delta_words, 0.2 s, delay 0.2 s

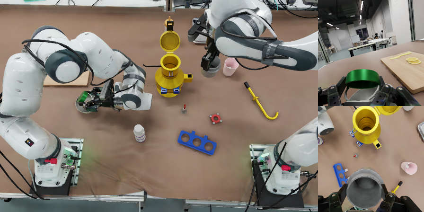R 204 794 580, 2 100 0, 58 -1 82, 70. L -384 1055 559, -99 10 12, 14 22 97, 68. Camera 1158, -1 90 44, 100 1 0

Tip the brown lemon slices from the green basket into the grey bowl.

R right 0 close 40 L left 8 up 12 away 2 tipnear 5 tipright 16 close 15
